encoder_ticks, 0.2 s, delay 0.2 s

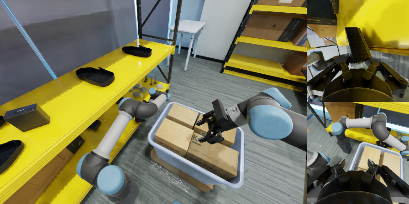R joints -190 -105 96 -62 -60 -125, 337 -45 6, -20 54 -82, 94 35 0, 76. L joints -176 -13 35 -52 -85 279, 599 454 -494, -87 2 -49, 49 -11 -86, 54. Camera -18 5 487, 62 34 -71, 49 -87 1
-112,851,3141,1348,1363,625,76,51,1904,2446,1455,1082,5221,54

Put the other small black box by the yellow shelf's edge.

-112,851,3141,1348,1363,625,76,49,1945,2346,1519,1079,5219,14
